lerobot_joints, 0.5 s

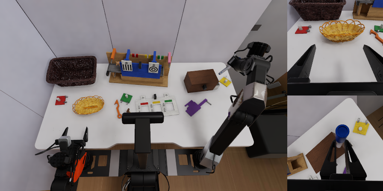R joints -23 111 -116 50 9 20, 434 -485 227, 69 -14 -72, -49 -81 -32, 15. L joints 0 2 0 3 2 0, 129 334 96, 99 2 -14, 2 -100 1, 94. Camera -113 -1 855, 50 -1 -87, -1 -100 0
{"right_j1.pos": -23.1, "right_j2.pos": 111.1, "right_j3.pos": -116.1, "right_j4.pos": 49.8, "right_j5.pos": 9.4, "right_j6.pos": 19.6, "right_grip.pos": 16, "left_j1.pos": -0.1, "left_j2.pos": 1.7, "left_j3.pos": -0.1, "left_j4.pos": 2.6, "left_j5.pos": 2.3, "left_j6.pos": -0.1, "left_grip.pos": 100}

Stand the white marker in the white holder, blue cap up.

{"right_j1.pos": -25.7, "right_j2.pos": 103.5, "right_j3.pos": -87.2, "right_j4.pos": 24.7, "right_j5.pos": 16.9, "right_j6.pos": -10.3, "right_grip.pos": 0, "left_j1.pos": -0.1, "left_j2.pos": 1.7, "left_j3.pos": -0.1, "left_j4.pos": 2.6, "left_j5.pos": 2.3, "left_j6.pos": -0.1, "left_grip.pos": 100}
